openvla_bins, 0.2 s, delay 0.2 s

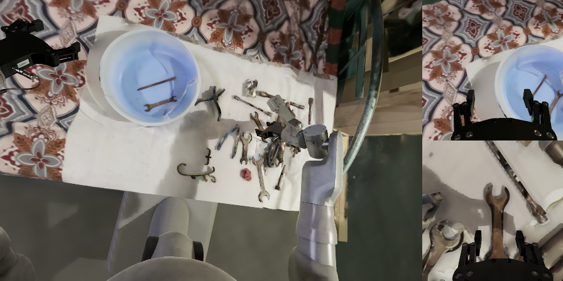R 216 -51 749, -33 -23 92, 85 -50 18, 51. L -319 -211 376, 24 -71 67, 86 47 20, 69. Camera 713, 21 -2 -98

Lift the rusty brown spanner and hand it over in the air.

128 128 128 128 129 128 33 128 128 128 128 128 128 255
